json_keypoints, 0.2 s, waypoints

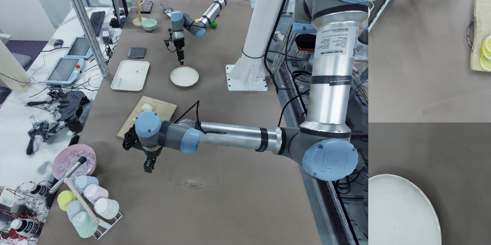R 452 -86 60, -9 34 -93, 23 -91 -35, 87. L 518 742 226, 6 -12 -99, -23 -97 10, 88. Camera 380 1120 1014, 3 -58 -81, -100 -4 0
{"right": {"points": [462.8, -127.3, 171.9, 439.4, -37.5, 78.7, 464.6, -134.7, 40.6]}, "left": {"points": [510.4, 757.1, 344.4, 505.7, 690.3, 231.2, 530.1, 794.7, 219.9]}}

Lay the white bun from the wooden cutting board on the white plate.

{"right": {"points": [471.3, -230.7, 229.2, 447.6, -140.3, 136.6, 473.0, -237.6, 97.8]}}
